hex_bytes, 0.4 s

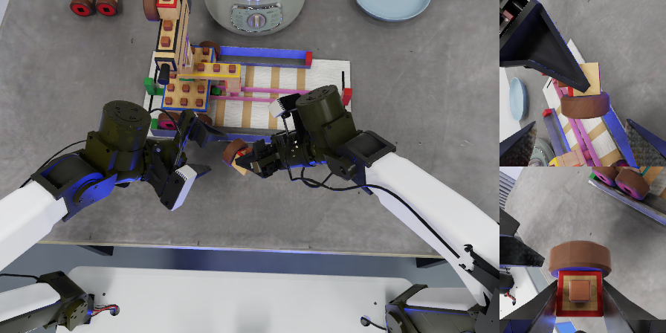R -11 648 258, -79 60 10, 56 65 52, 31. L -67 618 259, 72 61 33, -43 77 -47, 70. Camera 795, -1 94 35, 100 1 0

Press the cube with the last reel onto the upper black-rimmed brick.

8027FA7FF800800800FFF800800800800800800349
